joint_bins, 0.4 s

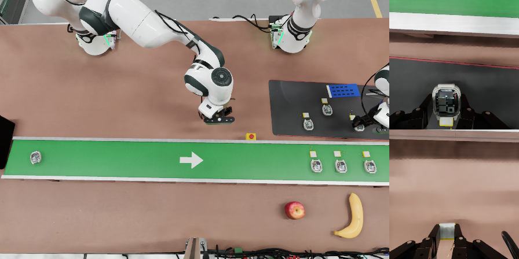R joints 49 57 8 -65 -8 123 57, 439 107 41, 0 1 -100, 3 -100 -1, 24. L joints 15 21 10 -129 -7 150 29, 482 766 41, -1 0 -100, 3 -100 0, 42. Camera 859 22 1055, -33 -1 -94, 0 100 -2

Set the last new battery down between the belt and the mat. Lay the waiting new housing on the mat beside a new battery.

129 131 129 129 128 130 130 0 129 131 128 125 126 134 130 2
